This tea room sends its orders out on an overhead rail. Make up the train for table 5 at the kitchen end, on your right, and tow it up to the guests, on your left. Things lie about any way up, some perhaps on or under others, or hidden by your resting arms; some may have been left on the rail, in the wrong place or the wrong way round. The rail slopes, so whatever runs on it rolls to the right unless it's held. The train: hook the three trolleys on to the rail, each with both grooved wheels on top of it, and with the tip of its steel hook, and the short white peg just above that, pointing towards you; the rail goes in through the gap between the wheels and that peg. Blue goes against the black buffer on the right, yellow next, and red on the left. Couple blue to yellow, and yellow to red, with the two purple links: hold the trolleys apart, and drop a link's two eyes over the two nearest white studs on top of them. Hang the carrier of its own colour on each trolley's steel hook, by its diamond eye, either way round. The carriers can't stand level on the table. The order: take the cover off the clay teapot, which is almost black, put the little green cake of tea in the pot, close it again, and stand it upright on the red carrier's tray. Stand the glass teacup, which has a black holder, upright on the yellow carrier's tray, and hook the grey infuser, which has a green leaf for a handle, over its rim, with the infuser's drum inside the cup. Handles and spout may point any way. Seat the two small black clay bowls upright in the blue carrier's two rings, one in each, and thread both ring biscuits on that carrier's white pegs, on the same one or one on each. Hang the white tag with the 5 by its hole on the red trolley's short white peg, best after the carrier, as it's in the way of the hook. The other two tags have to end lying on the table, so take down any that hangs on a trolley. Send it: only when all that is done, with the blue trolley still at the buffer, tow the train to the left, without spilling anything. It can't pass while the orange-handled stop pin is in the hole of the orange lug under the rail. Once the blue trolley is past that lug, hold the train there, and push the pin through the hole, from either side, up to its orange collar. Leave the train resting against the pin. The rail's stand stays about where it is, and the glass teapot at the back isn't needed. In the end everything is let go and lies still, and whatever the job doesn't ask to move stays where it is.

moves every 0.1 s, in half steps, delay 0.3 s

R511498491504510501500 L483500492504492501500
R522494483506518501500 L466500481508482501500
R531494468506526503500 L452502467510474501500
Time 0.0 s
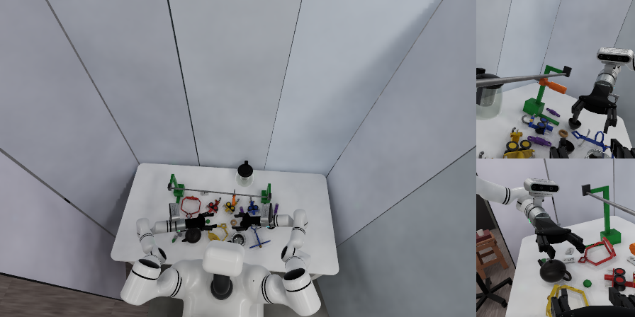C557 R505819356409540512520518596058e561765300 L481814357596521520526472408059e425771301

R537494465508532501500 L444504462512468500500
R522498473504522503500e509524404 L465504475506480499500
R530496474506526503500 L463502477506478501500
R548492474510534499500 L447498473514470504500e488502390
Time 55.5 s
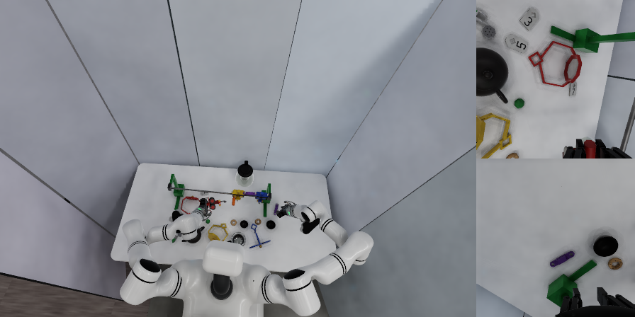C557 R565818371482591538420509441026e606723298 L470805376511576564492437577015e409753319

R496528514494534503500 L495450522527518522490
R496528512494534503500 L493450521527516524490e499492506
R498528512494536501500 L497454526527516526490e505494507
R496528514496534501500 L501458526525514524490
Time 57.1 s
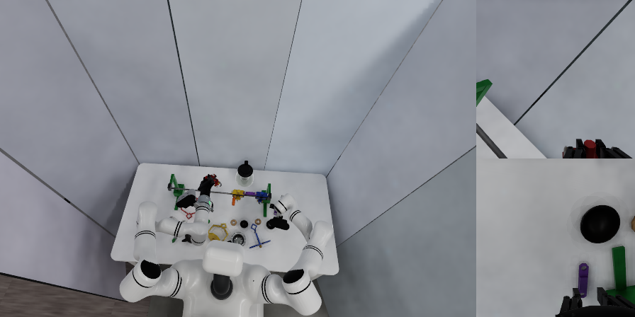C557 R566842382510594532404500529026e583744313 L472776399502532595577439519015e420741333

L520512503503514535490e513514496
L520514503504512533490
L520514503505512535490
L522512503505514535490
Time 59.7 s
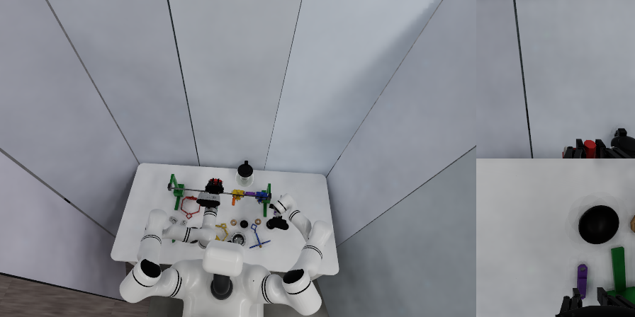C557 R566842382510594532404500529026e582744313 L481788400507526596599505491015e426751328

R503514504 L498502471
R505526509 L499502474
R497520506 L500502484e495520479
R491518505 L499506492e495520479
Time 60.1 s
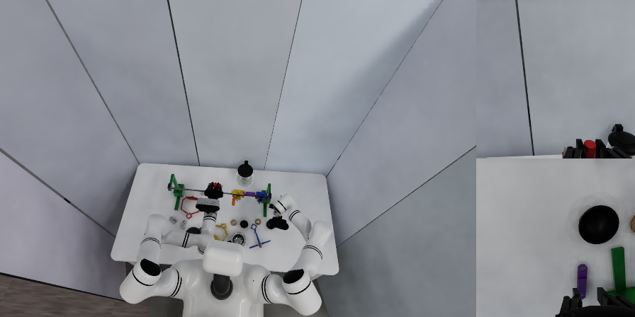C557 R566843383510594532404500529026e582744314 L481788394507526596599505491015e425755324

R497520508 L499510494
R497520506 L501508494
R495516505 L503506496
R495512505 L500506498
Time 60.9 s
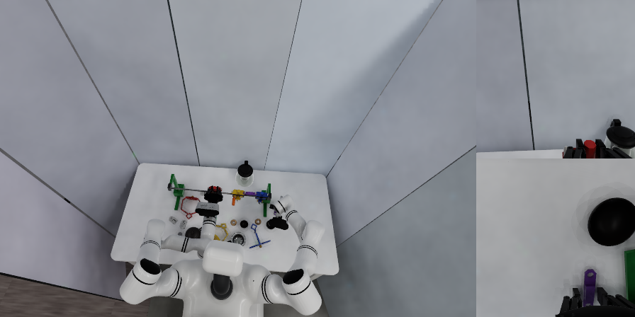C557 R567850385510594532404501529026e577747315 L481790392507526596599505491015e424758320

R496508503 L500506498
R494504503500500502474
R496502501500500502474
R498500502500500502486
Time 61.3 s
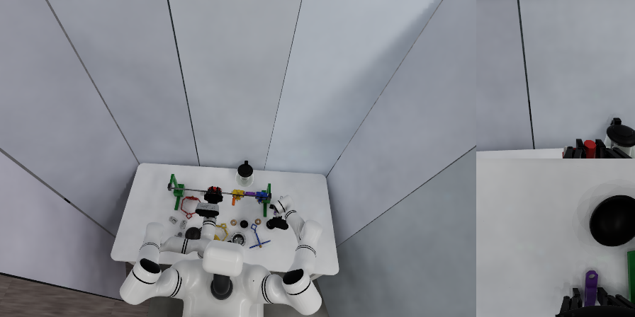C557 R567852386510594532404501529026e575748315 L480791391507526596599505491015e424760318

R496500501500500500487
R498500502500500500487
hold
hold
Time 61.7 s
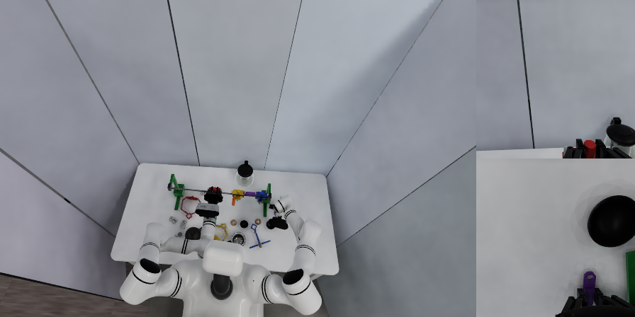C557 R567852386510594532404500528014e574748315 L481791391507526596599505491015e424760318

hold
hold
hold
R500488500
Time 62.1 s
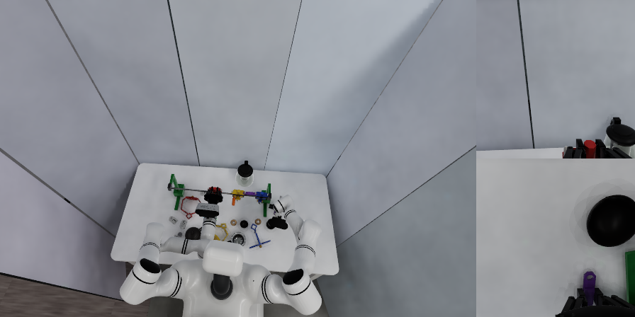C557 R567852386510594532404500528014e574747316 L481791391507526596599505491015e424760318

R500476498
R503458490500492500490
R508446483498488498490
R514432474497480496490
R511424465497474496490
R514418457496470497490
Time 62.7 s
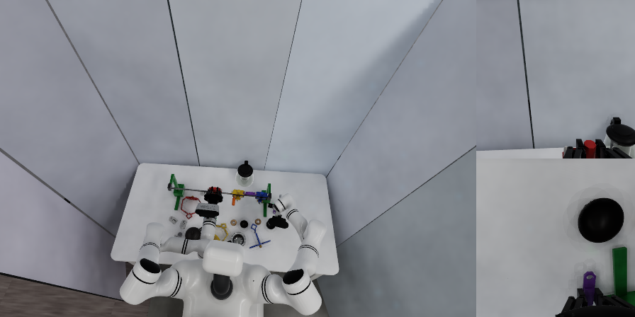C557 R565845385507594532403499524014e580745314 L481791391507526596599505491015e424760318

R512416455496466497490
R514414455499466496490
R510414455499466496490
R510414455498466498490
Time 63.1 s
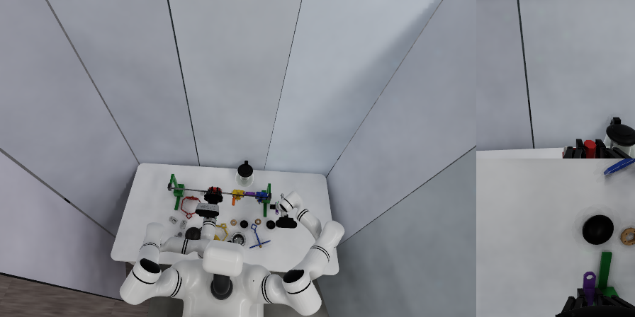C557 R564829378501595531400500502014e592736311 L481791391507526596599505491015e424760318

R508414457498466498490
R506418458500466498490
R497422463500464498490
R481438477500466498490
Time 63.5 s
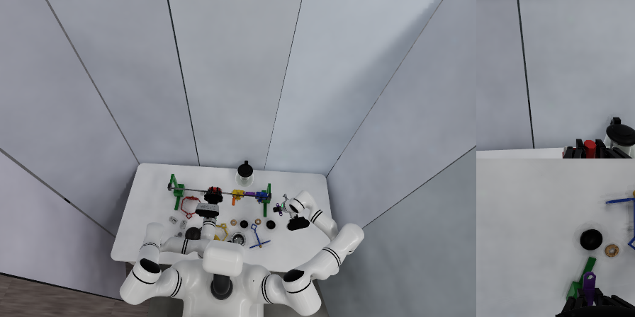C557 R563809368493595529404501472014e602722305 L481791391507526596599505491015e424760318

R463448493502466498490
R444466509504466499490
R437478518504470499490
R445488517502476500490
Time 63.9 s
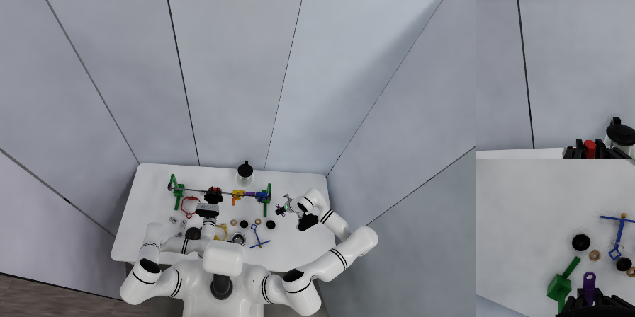C557 R560797363487595528413502451014e606714302 L481791391507526596599505491015e424760318

R443490519502476500490
R439492520502474500490
R437492520502476500490
R439492518502476500490
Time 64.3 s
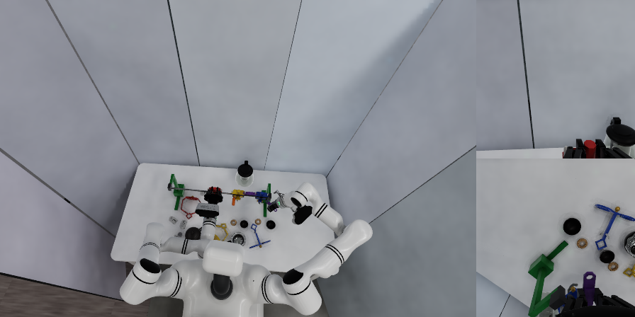C557 R548792367482594527425504434014e601713308 L481791391507526596599505491015e424760318

R435490522504472501490
R441492520504476501490e461514533
R439492518504476501490e460516531
R435492520504474501490
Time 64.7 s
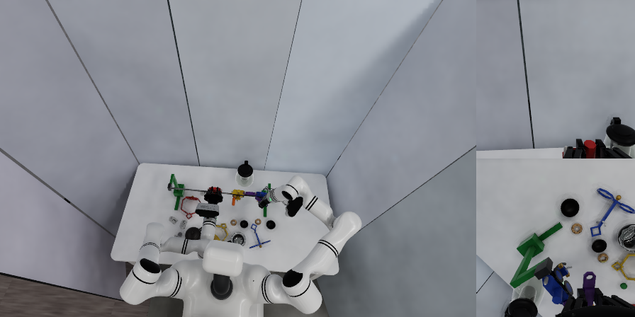C557 R536790372476594526439506421014e595714315 L481791391507526596599505491015e424760318

R439490520504478501490
R437490520506476501490
R435492520506474499490
R439492518506478501490
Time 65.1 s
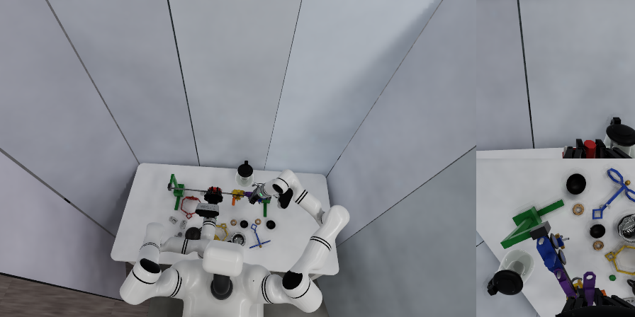C557 R522788377471593524455509411014e585716322 L481791391507526596599505491015e424760318

R437492518506476501490
R441494520506476501490
R443494517504480503490
R467496508502488500490
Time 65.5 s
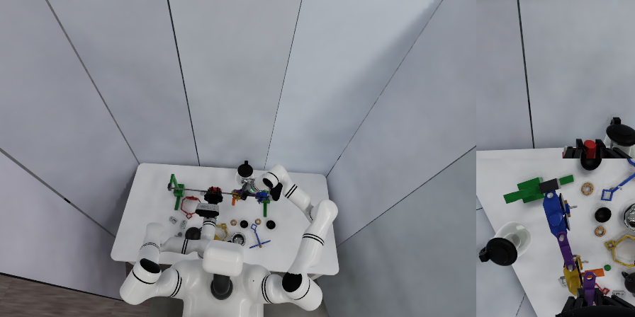C557 R510786382467591523471514405014e577716327 L481791391507526596599505491015e424760318

R473500506502490500490
R475506509504490501490
R473506506502492500490
R479506505502492500490
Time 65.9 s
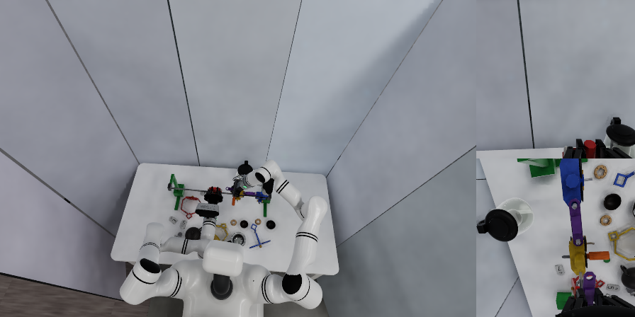C557 R503785384464591522481516403014e570716330 L481791391507526596599505491015e424760318

R483504504502494500490
R490506503
R492508503500498500490
R494512501500496500490
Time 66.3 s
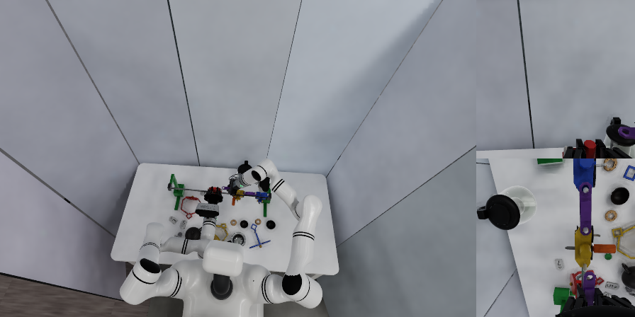C557 R498786386462590522487518402014e566716331 L481791391507526596599505491015e424760318

R494512501
R496512501
R498508500
hold
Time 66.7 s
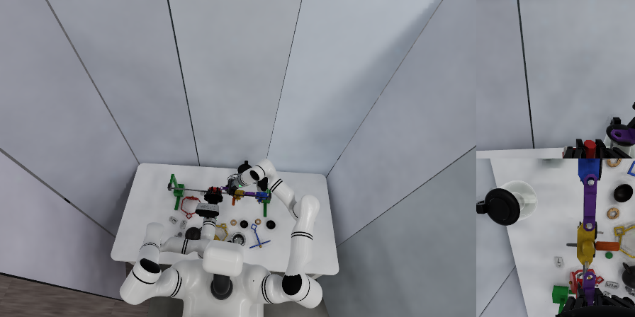C557 R496788387461590521489518402014e565717331 L481791391507526596599505491015e424760318

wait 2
R502506500
R500510500
R500508500
R504510501498498500490
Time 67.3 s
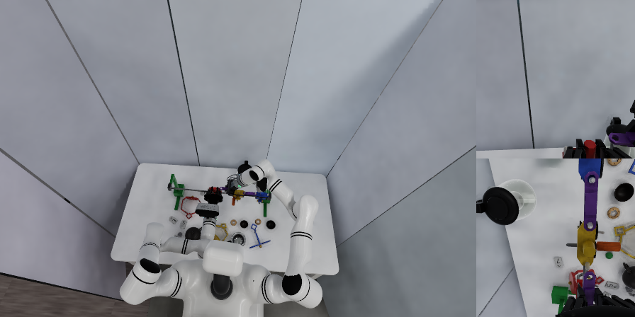C557 R496789387461590521489518402014e564718331 L481791391507526596599505491015e424760318

R504514503
R500514500496500501490
R498512498
R498510498
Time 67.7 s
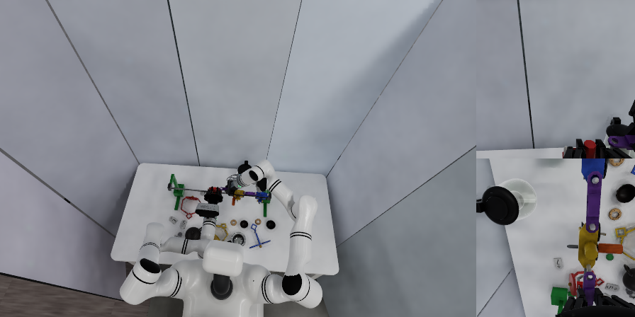C557 R496791387461590520490518402014e563719331 L481791391507526596599505491015e424760318

R498508498
R502510500
R502512500
R502510500
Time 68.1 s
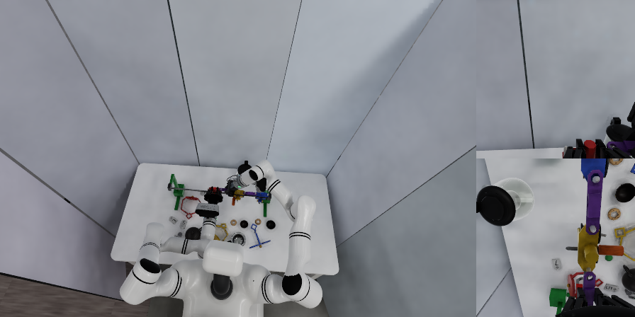C557 R495793387460590519490517402014e562720331 L481791391507526596599505491015e424760318

R502510500
R502510500
R502508498
R502504498
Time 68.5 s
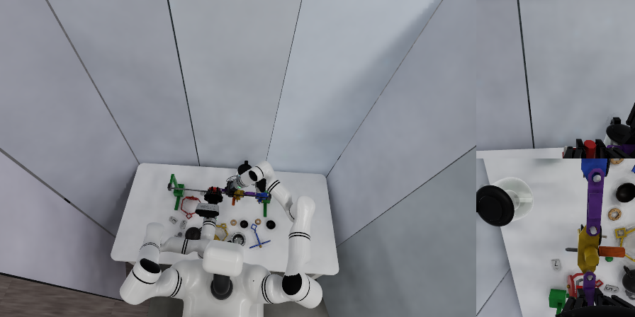C557 R495794387461590519490517402014e562721331 L481791391507526596599505491015e424760318

hold
hold
hold
hold
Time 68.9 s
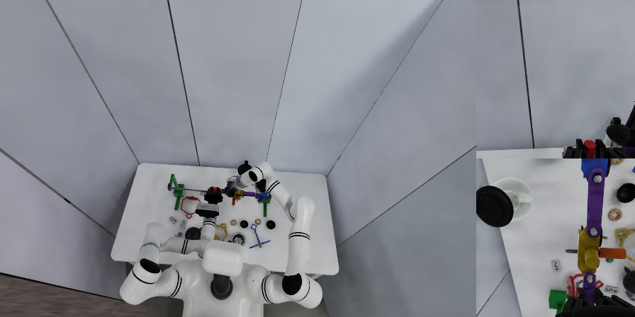C557 R495795387461590519490516402014e562721331 L481791391507526596599505491015e424760318

hold
hold
L500500500500500500514
L500500500500500500509
L500500500500500500507
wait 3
L500490500
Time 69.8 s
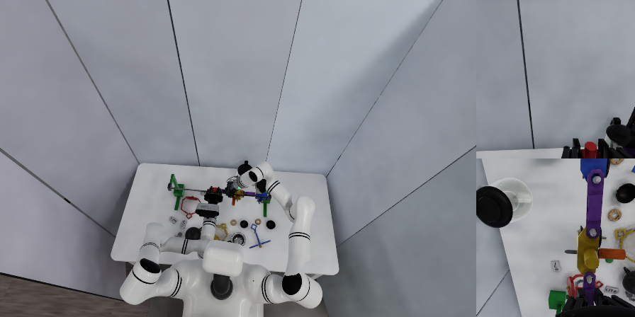C557 R495795387461590519490516402014e562721331 L481791391507526596599505491024e424760318

L502480498
L491464495498500500500
L479456491
R500500500500500500514 L457454488492500501500e456490496
R500500500500500500509 L446458483488500500500e444486493
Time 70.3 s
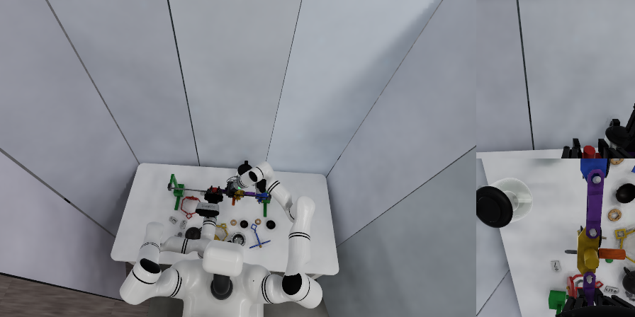C557 R495795387461590519490516402014e562721331 L481788390508527596599505491024e422759318

R500500500500500500507 L457478488492498499500
R504490499 L460508485490500501500
R508482497 L451526475482502502500
R509476493498502500500 L455548478482500502500
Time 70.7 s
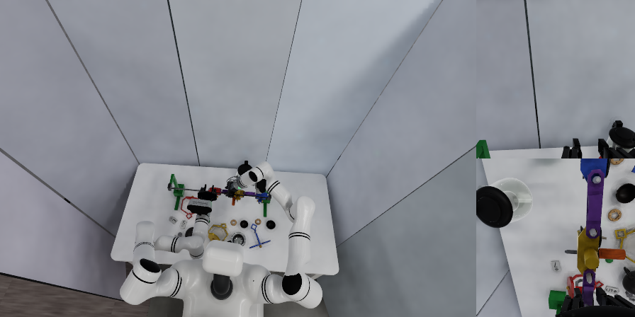C557 R495795387461590519490516402023e563721331 L473780388508532594599505490024e414757318

R508476487496504499500 L470562484486500500500
R506476487 L480568485488500500500
R505480480496506499500 L479566489488500502500e478510467
R506484473492512499500 L483570492488502502500e478512467
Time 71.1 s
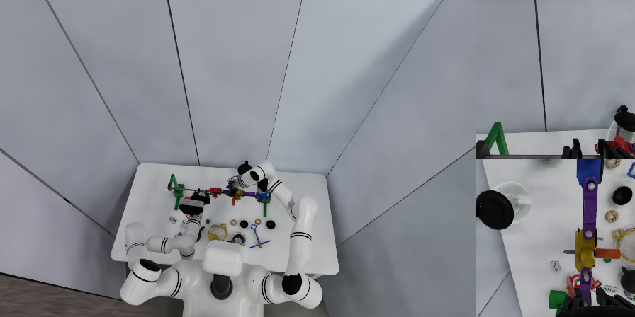C557 R497792385462590518489515402023e564719331 L466789383509543590599503489024e407755315

R506488469490512497500 L481574491486500500500
R507494481494506497500 L485548494492500501500
R505502476492508497500 L487546494492500501500
R510510469486516496500 L485560492490500501500
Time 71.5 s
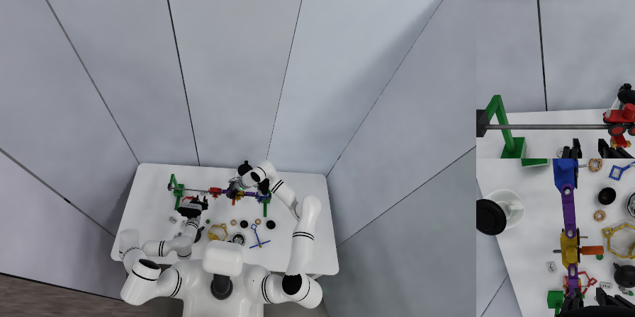C557 R498788381463591517483511402023e566717331 L463801381509550586599503488024e403757310

R513516463485516494500 L481574489486500502500
R507510477490510497500 L487546494492500501500
R511516479492510497500 L487544494492500501500e493510477
R520526474489516494500 L485562492490502501500e495512475
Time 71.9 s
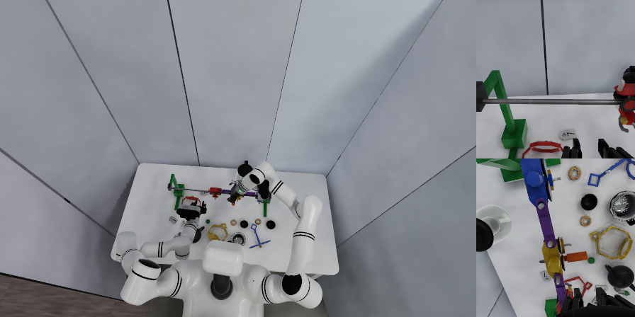C557 R500789376467593513474504404023e567717331 L460812380510556583599502487024e401757307

R528532473485518492500 L483576488486500500500
R517520482491512495500 L489546492492500501500
R519526480491514495500e501520496 L492544499492500499500
R528536473487520492500e503526496 L492562503490502499500
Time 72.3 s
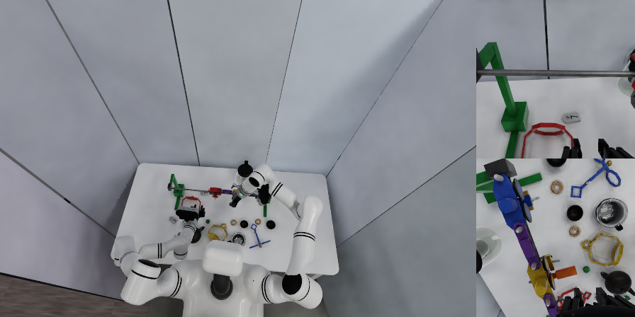C557 R504794370472596508462497407023e568718330 L457826378510562577599501487024e400758304

R528536473487518492500 L489560505492500501500
R528538471487520492500 L497546510494500501500e515514494
R536548469483526490500 L502544514e519514496
R525534475487516492500 L499530508
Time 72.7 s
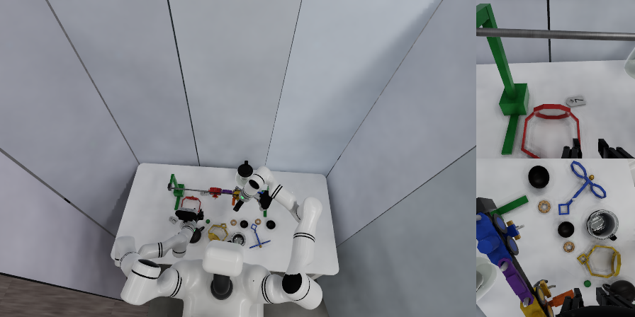C557 R508799367477597505452493413023e568721330 L455835379510566574599500487024e400759304

R525534477489518492500 L502512502
R534544470487526488500 L504500503
R529534476489518490500
R525532475489518490500
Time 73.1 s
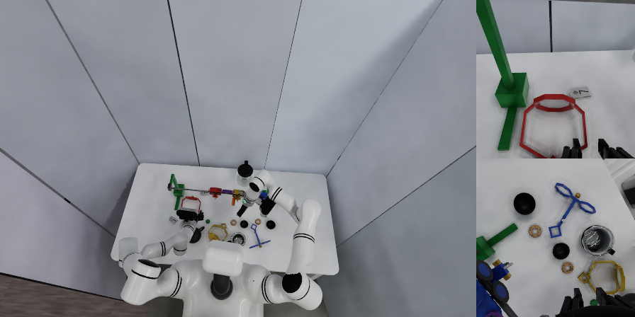C557 R514807362483599499439488422023e569724329 L455842380510568573599500487024e403761304

R534544470487526488500
R525534475491518491500
R527534477491518491500
R534542470488526486500
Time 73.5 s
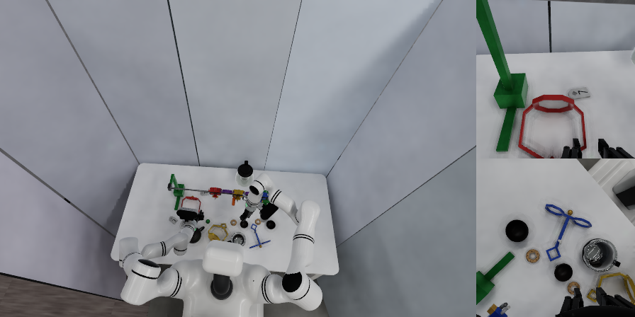C557 R522816356491599492424488436023e569727328 L455842381510568573599500486024e403761304

R527534475491518489500
R524534475491518489500
R532542472492524487500
R525534475493518489500
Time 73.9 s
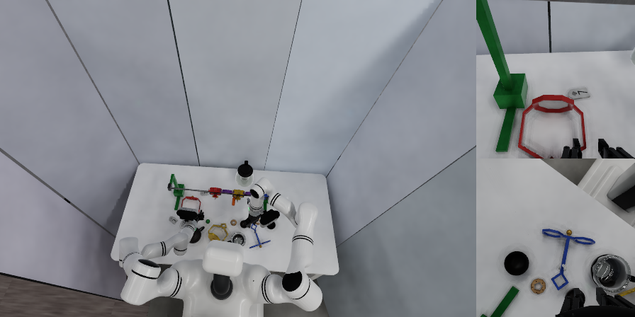C557 R528823351497599487415491448023e568731327 L455842381510568573599500486024e403761304

R517530480495512493500
R514530484495512493500
R514530484495512493500
R510524487497508496500e491522491
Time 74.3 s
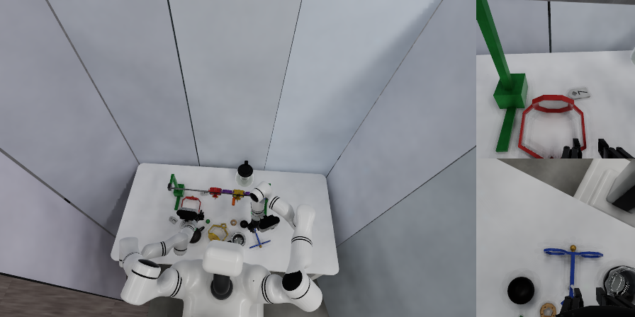C557 R533829347503598483408496461023e567734326 L455842381510568573599500486024e403761304

R505514491e495518493
R503514490498502498500
R503514494498504498500
R503514494
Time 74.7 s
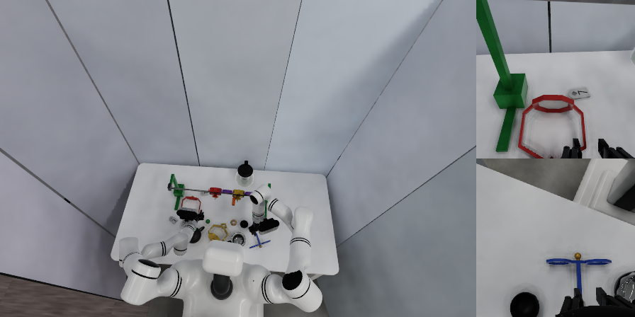C557 R536834344505598480406498466023e566737325 L455842381510568573599500486024e403761304

R503512494
R503512494500502498500
R501512496
R499512496498502500500
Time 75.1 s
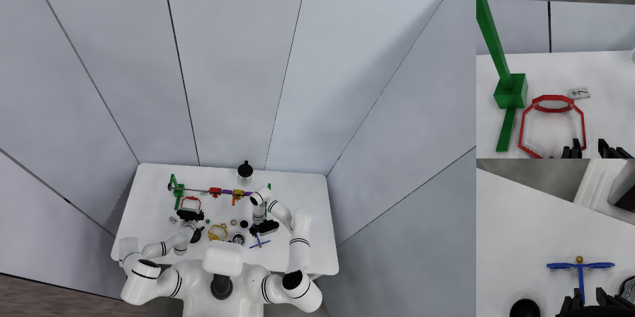C557 R536836343506598479405499468023e565739324 L455842381510568573599500486024e403761304

R501508496
R498504498
hold
hold
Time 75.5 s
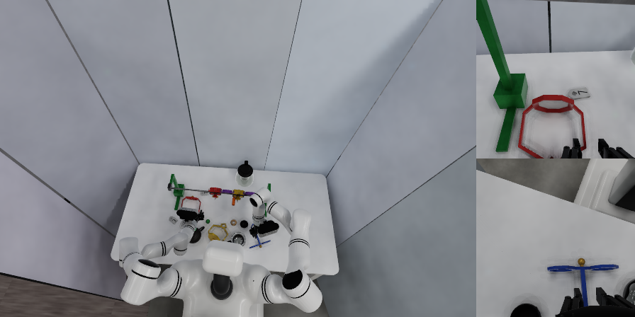C557 R537838343507598479405500469023e565740324 L455842381510568573599500486024e403761304

hold
R499514496
R501528492
R503522492
R501518494
R501520496
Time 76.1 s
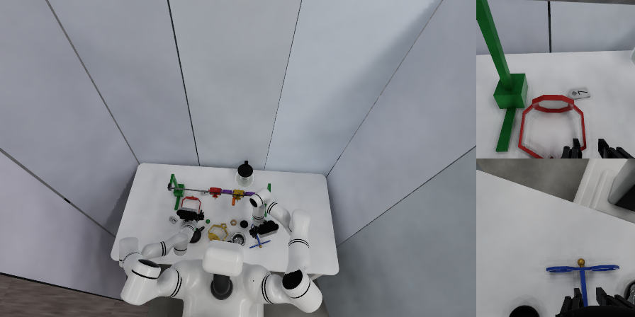C557 R537841342507597479405500470023e564741323 L455842381510568573599500486024e403761304

R501520494498500498500
R501516496
R498514498
R500508500
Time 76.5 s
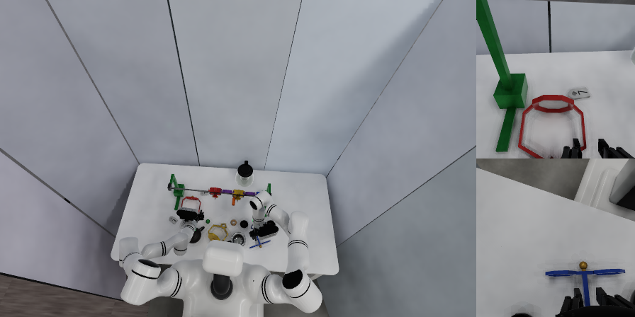C557 R537845341507597478405500470023e563743323 L455842381510568573599500486024e403761304

R502508500
R502510498
R501512496
R501510496
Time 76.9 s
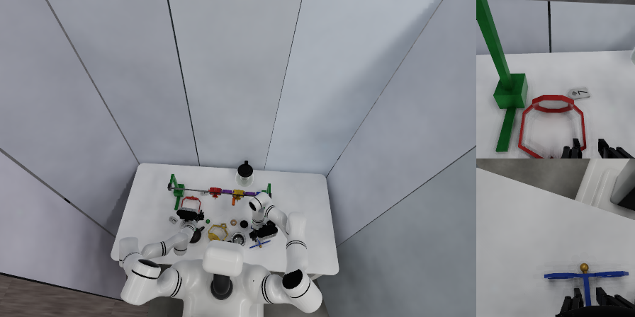C557 R537847341507597478405500470023e562744322 L455842381510568573599500486024e403761304

R502506498500500500477
R502502500500500500477
R502500500500500500489
R502500500500500500494
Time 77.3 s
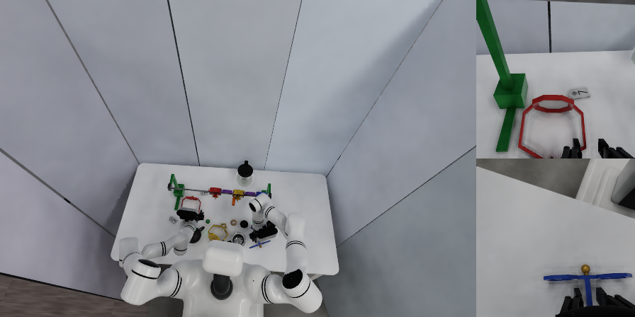C557 R537849340507597478405500470017e561745322 L455842381510568573599500486024e403761304

R500500500500500500494
R500500500500500500494
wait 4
R502490500
R500478502
R501470506508502499494
R499468510514502498494
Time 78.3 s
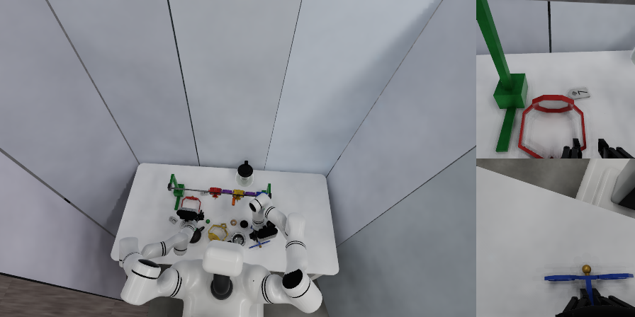C557 R537848340507597478405500469007e563745322 L455842381510568573599500486024e403761304

R509476511523504497494
R508482517529508496494
R508488519535508497494
R505490523536506499494
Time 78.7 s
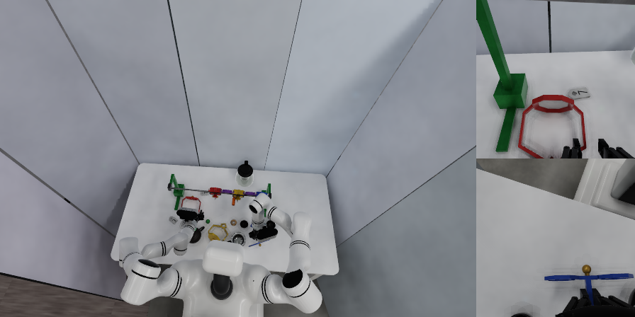C557 R537843341508599488404504472007e569743321 L455842381510568573599500486024e403761304

R505492521536506499494
R505490521538508499494
R502490518538506501494
R506492519536508501494
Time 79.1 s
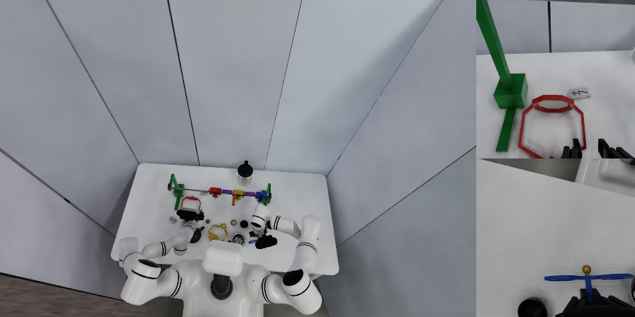C557 R537841345509599510403511479007e576743318 L455842381510568573599500486024e403761304

R504492519536508501494
R498492516538506503494
R498492516538506505494
R502492518538506505494
